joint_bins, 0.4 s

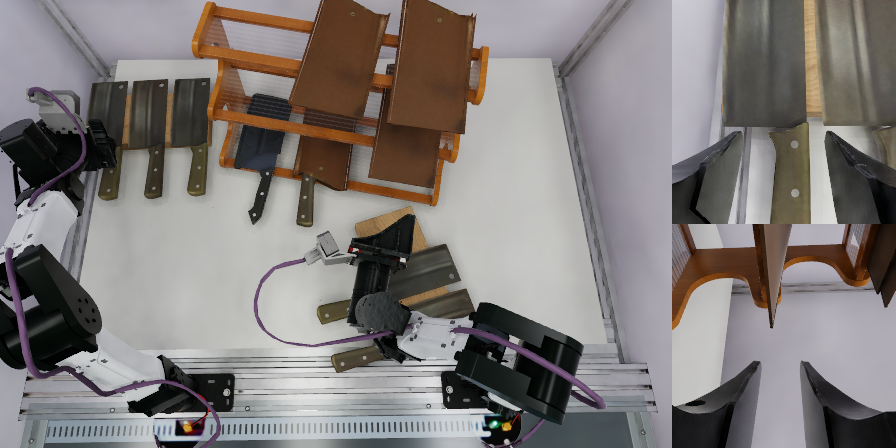R joints 63 104 33 82 76 -99, 289 -117 177, 97 -22 4, -5 -3 100, 30. L joints 26 109 72 7 18 15, 494 498 102, 87 7 -48, 5 -100 -7, 59. Camera 56 15 885, 31 -2 -95, -1 -100 1

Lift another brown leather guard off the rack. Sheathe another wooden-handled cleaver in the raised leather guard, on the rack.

121 128 131 122 120 132 82 128 132 128 128 128 128 164
